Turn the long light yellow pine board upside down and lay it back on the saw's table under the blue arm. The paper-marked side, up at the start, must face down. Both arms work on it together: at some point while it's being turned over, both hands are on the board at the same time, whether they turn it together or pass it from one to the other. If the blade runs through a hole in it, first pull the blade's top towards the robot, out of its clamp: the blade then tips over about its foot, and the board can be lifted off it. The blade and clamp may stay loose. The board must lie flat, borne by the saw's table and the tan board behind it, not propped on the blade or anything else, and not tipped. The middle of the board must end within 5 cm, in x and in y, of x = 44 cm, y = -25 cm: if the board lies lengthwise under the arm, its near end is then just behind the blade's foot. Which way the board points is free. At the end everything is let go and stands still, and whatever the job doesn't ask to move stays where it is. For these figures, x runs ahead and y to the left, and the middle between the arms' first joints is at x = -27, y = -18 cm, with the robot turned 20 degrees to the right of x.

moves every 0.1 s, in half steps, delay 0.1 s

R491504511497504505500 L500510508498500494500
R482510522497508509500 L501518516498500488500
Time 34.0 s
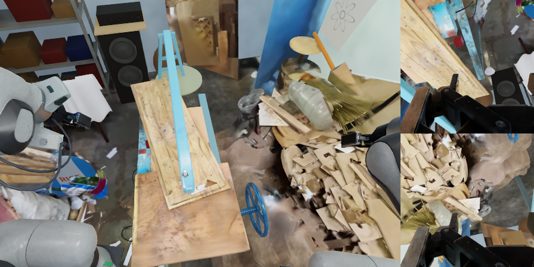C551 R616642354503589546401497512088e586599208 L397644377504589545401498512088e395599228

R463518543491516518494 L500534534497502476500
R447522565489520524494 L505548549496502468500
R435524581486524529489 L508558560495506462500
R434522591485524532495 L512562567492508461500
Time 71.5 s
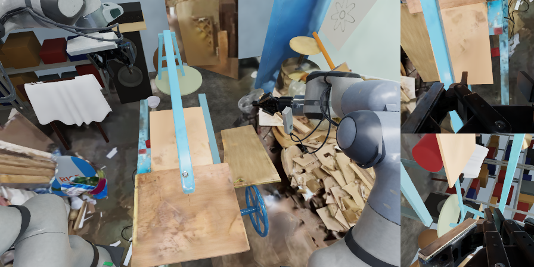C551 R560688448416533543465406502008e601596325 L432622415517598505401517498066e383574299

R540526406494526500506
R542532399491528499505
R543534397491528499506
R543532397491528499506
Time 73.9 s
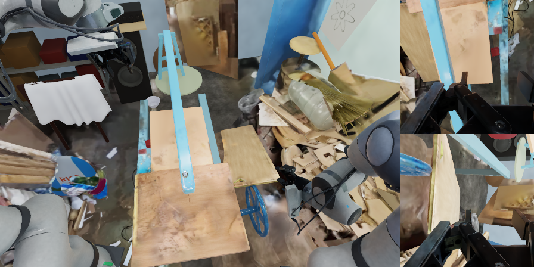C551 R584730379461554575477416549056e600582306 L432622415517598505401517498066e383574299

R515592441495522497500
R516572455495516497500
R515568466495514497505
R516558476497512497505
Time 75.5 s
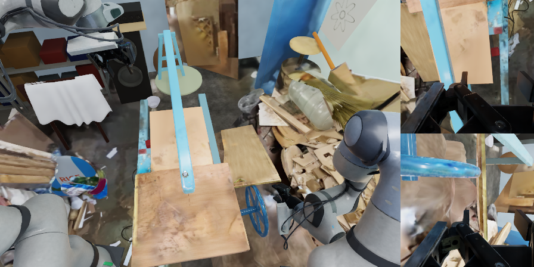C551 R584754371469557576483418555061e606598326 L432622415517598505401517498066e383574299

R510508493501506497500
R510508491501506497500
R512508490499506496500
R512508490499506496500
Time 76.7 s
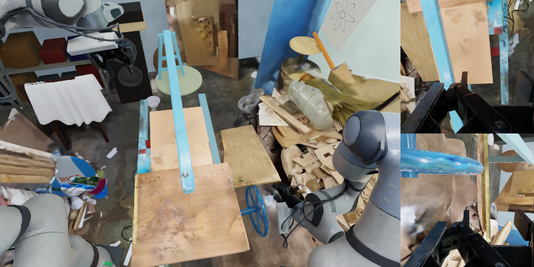C551 R586756372470557577483418554061e607600328 L432622415517598505401517498066e384574299

R528524496503504495500e535526512
R522524497
R513522500
R503520503
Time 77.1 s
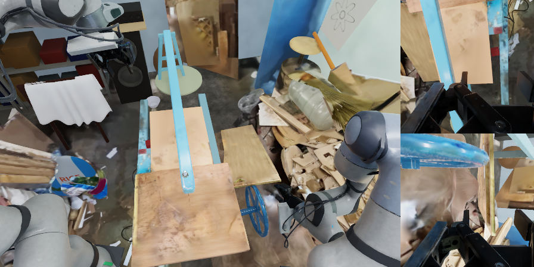C551 R589759374473557578482418554061e610603330 L432622415517598505401517498066e384574299

R497518505
R495518506
R497520503
R499522503e521520508
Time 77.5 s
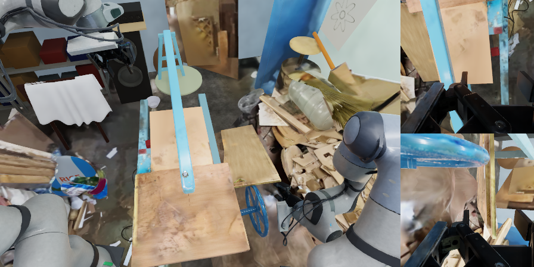C551 R588760376472556578483417553061e611605331 L432622415517598505401517498066e384574299

R501522502e522522510
R502522499
R506522498
R506524498497504497500
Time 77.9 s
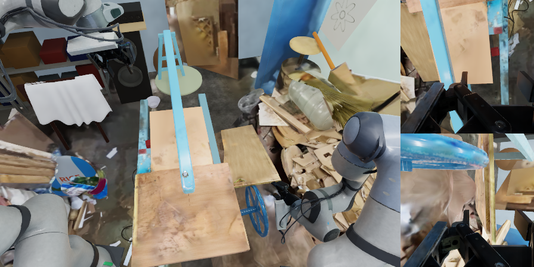C551 R587761378471555578483416552061e612607332 L432622415517598505401517498066e384574299

R504524501497504497500
R505524503495504497500
R505526503495504497500
R505526503495506497500e523520506
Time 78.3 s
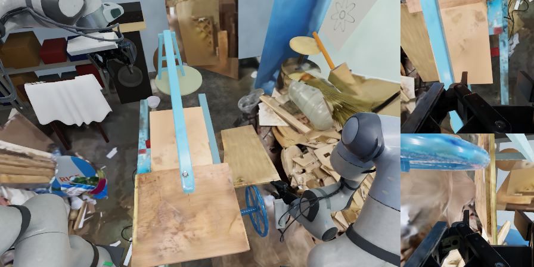C551 R586763380470555578483416552061e612608333 L432622415517598505401517498066e384574299

R503526503497506497500e523520506
R505526503497506497500
R510524497496506495500
R510524497494506495500
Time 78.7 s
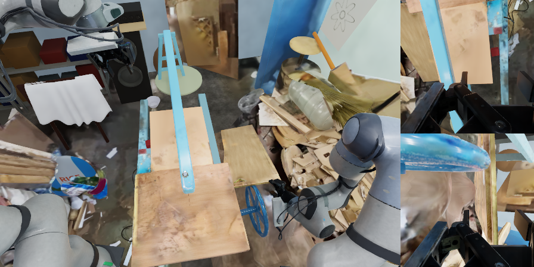C551 R585764382470554578483416552061e613610334 L432622415517598505401517498066e384574299

R506524498494506495500
R504524501496506495500
R503524503496506495500e523520506
R503528503496506495500e523522506
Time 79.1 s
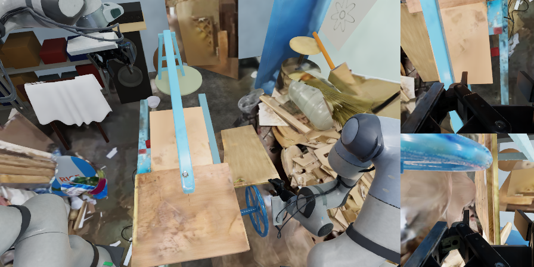C551 R584766384470555578483416552061e614612335 L432622415517598505401517498066e384574299

R505528503496506495500
R510524497496506495500
R510524497494506495500
R508524498494506495500
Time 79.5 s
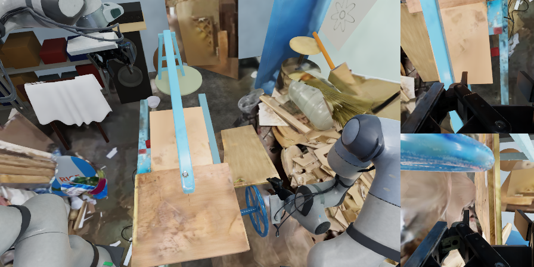C551 R584767386470555578483416552061e615613335 L432622415517598505401517498066e384574299

R504524501494506495500e522520504
R504524501497506497500e524520503
R504524501497506497500
R508526500497506497500
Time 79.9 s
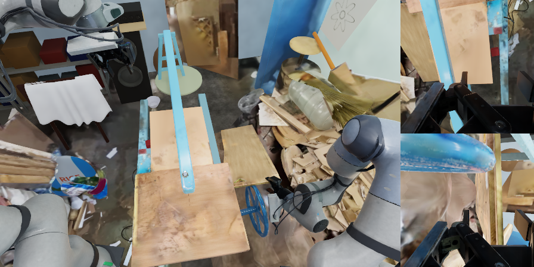C551 R583768388470555578483416552061e616615336 L432622415517598505401517498066e384574299

R507526496494506495500
R506522494494504495500
R506518492494504495500e519514500
R507516489496504495500e520510498
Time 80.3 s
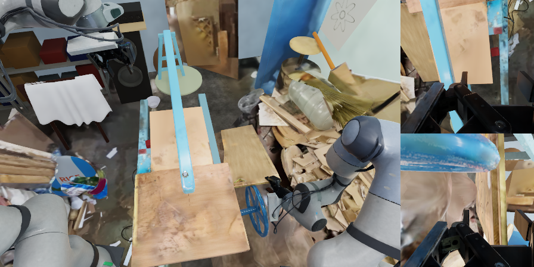C551 R583770390470555578483416552061e617617337 L432622415517598505401517498066e384574299

R509514489496506495500
R510514486497506497500
R510514484497506497500
R508514485497506497500
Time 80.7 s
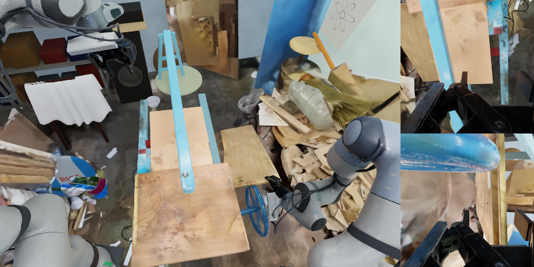C551 R583770390471555578483416552061e618617336 L432622415517598505401517498066e384574299

R507514487497504497500
R507512487497504497500
R507512487497504497500
R507512487497504497500
R506512486497504497500
R506512486497504497500
R507512487497504497500
R507510489497504497500
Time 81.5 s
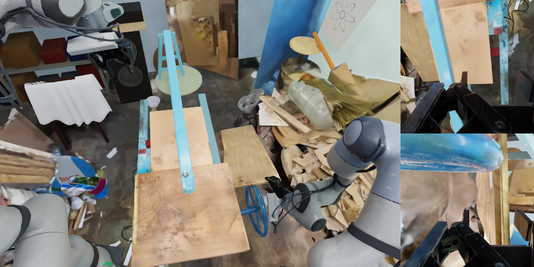C551 R583771390471555578483417552061e618617336 L432622415517598505401517498066e384574299

R507508489497504497500
R506506492497504497500
R506506492497504497500
R506506492497504497500
R506506492497504497500
R508506491497504497500
R506506492
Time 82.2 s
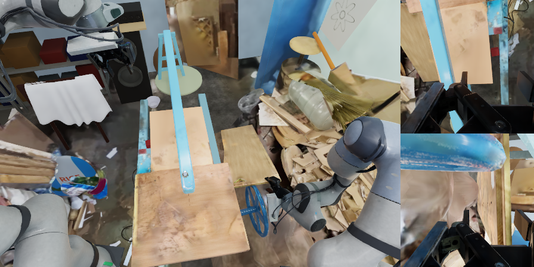C551 R583771389472556578483417553061e619618337 L432622415517598505401517498066e384574299

R504504492
R502504493
R502502493
R500502494
R500502494
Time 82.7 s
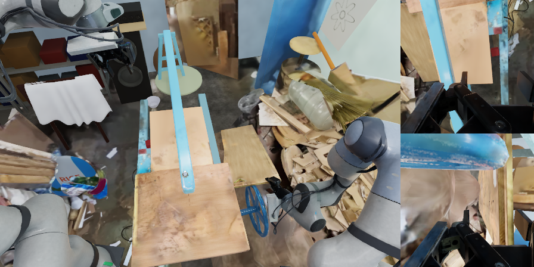C551 R584771389473556578482417553061e619618336 L432622415517598505401517498066e384574299

R500502494
R504502505
R505502515504502499500
R505502515
R504502520
R504504520504500501500
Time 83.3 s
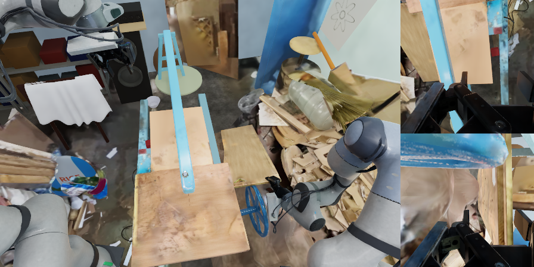C551 R584771390473556578482417553061e619618337 L432622415517598505401517498066e384574299

R504504520e517514501
R502504520504500501500e519516500
R502504520
R504506520504498499500
